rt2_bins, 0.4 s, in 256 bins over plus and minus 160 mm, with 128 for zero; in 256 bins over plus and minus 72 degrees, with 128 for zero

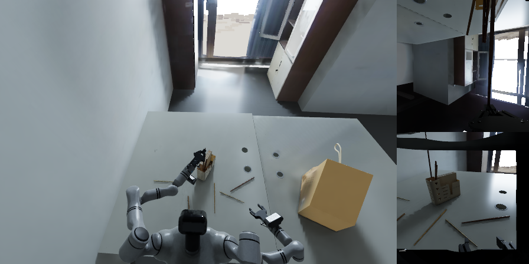R 246 -398 156, 75 36 -55, 42 -91 -2, 62. L 536 -47 399, 81 -58 7, 58 81 -1, 4. Camera -64 -30 1349, 63 2 -78, 3 -100 0

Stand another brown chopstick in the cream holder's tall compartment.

0 128 128 128 128 128 128 0 124 127 84 128 128 128 255
